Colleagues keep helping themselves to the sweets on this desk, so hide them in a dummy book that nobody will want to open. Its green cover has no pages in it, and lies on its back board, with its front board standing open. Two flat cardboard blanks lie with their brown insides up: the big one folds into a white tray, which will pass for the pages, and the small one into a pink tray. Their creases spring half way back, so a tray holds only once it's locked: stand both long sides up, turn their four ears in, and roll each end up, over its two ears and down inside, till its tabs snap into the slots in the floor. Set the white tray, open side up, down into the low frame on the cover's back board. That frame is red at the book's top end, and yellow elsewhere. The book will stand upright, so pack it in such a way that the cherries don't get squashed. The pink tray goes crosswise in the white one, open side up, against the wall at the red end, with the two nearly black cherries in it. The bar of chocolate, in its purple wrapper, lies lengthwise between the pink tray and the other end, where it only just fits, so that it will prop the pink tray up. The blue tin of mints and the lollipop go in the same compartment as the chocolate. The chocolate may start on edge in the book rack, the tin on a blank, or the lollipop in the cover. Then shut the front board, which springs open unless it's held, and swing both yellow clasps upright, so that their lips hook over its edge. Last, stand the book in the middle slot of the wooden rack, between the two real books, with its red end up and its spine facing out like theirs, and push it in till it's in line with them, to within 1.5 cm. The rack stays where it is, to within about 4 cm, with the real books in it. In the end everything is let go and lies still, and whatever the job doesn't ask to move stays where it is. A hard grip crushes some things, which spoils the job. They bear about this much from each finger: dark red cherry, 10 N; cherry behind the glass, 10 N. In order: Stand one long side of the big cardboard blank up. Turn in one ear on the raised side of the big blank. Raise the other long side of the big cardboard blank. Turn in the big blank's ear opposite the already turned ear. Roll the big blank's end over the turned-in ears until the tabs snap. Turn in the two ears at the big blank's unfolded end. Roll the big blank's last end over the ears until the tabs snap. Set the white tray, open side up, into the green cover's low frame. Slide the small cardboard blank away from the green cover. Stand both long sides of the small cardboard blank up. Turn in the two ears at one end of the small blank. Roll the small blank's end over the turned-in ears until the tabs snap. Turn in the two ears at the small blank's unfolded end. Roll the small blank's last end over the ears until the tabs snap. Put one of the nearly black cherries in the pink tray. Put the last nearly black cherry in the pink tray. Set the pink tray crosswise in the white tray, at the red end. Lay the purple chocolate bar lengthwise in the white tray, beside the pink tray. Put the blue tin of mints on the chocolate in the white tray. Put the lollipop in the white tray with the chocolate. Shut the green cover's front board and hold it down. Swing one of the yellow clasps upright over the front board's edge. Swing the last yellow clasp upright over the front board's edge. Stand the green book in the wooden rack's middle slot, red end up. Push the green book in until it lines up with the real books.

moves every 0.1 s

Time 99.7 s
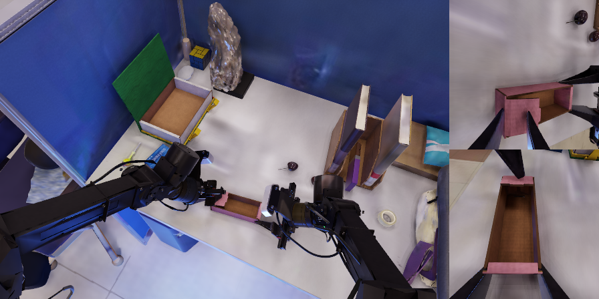C559 R523683310422558523528500596049 L497678320556581519583449476026

L500512500508499523500
L500512499507499523500
L499512499507499523500
L499512499507500523500
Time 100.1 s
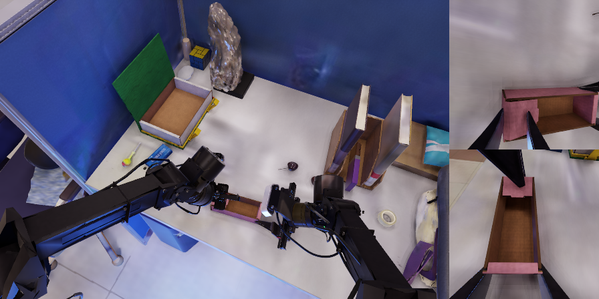C559 R523683310422558523528500596049 L498679320531591527593476473026

L499512498507500523500
L499512498507500523500
L498510498504500515500
L498508498501499507500
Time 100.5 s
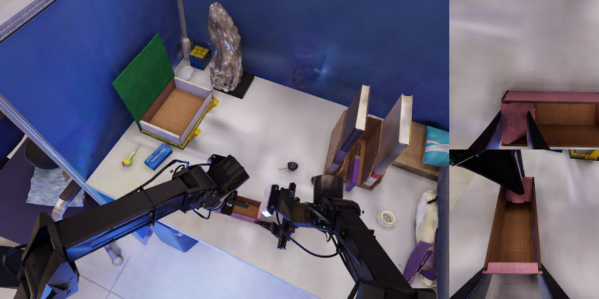C559 R523683310422558523528500596049 L498681320510594533596500471026

L499506499
L500505500
L500505500
L500505500
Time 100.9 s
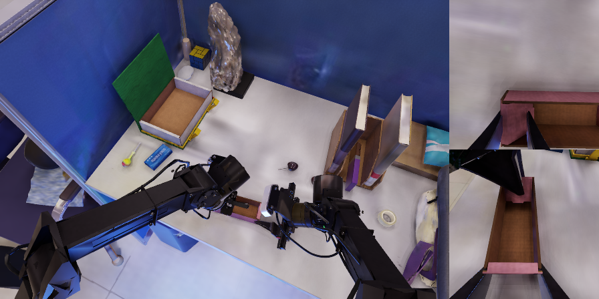C559 R523683310422558523528500596049 L497681320509594533596501471026

L501504500
L501502500
hold
hold
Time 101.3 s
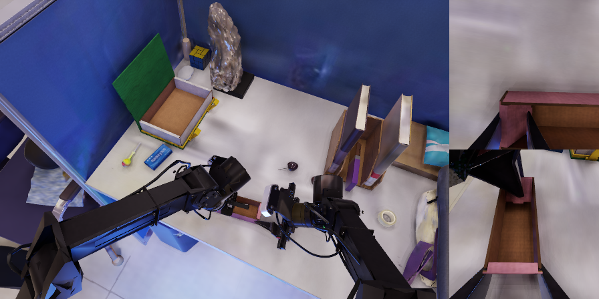C559 R523683310422558523528500596049 L497682319508594533596501472026

L499501502500500500473
L497501503500500500473
L499501502499501498485
L500501502499501497492
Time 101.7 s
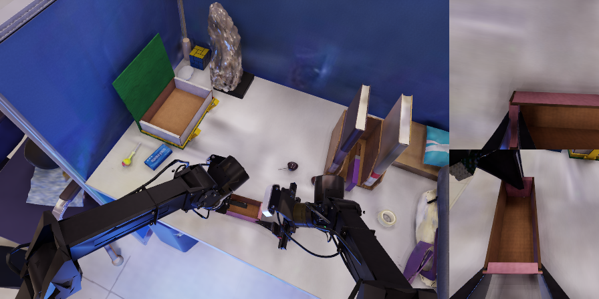C559 R524683310422558523529500596049 L496682320507594534596503472008

L500501502499501498492
L500501501499500498492
hold
hold
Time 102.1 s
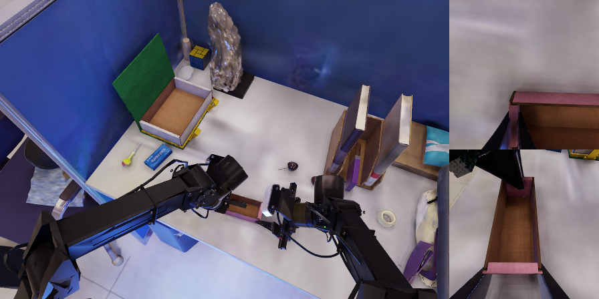C559 R524683310422558523529500596049 L496682320508594533596502471008

hold
hold
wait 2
R499500499500500500514 L500501501500500499514
R499500499500500500514 L500501501500500499514
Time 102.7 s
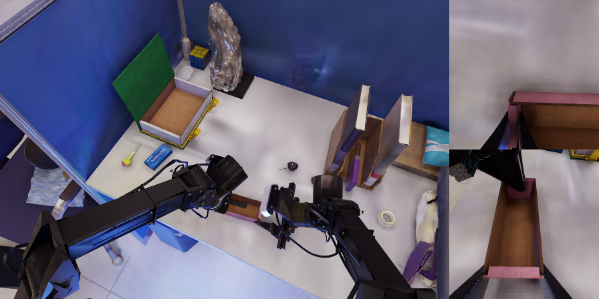C559 R522683310421557522527500596056 L496683320509594532596501471015

R501500500499500500510 L500500502500500499511
R508501502 L497498503
R508502501 L497499503
R504503500 L498498502
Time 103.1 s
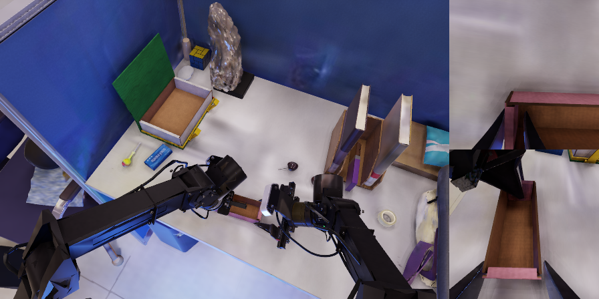C559 R523682310421557523528500596062 L496683320510594532596500471021

R502503499 L499498502
R501503499 L497485497
R501503500 L496472492
R512495496 L490467504
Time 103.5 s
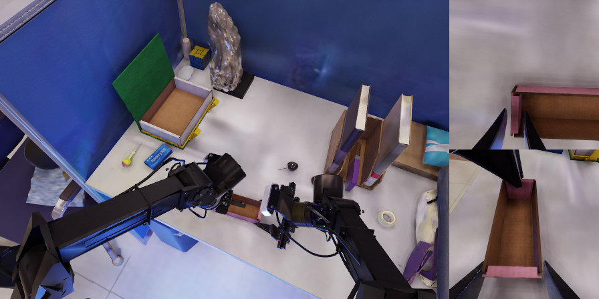C559 R523683310421558522528501596062 L495677319510594533596500471021

R522486493 L485470518502501499500
R528479500499505500500 L476483538504501499500
R528475509499510499500 L472490552505502499500
R521479520497515499500 L475493559508504497500
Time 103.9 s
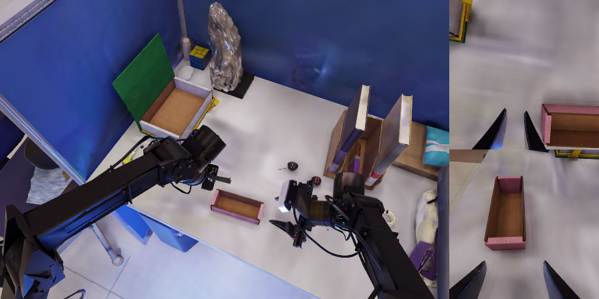C559 R532678310423559526534502594062 L487670332511592537596500472021

R516485527495519498500 L477495560511506496500
R512489527495521498500 L480497557514508494500
R510489525495522498500 L480496557517509493500
R509490521495522498500 L483492552518509493500
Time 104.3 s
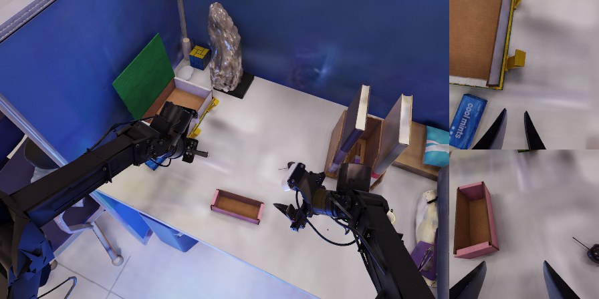C559 R537674320435564541558507581062 L474671356519583552594500466021

R508492518495522498500 L488487547518508492500
R508492516495522498500 L495489532513507494500
R508492516495522498500 L498492520509505496500
R508492515495522498500 L502495509505504498500
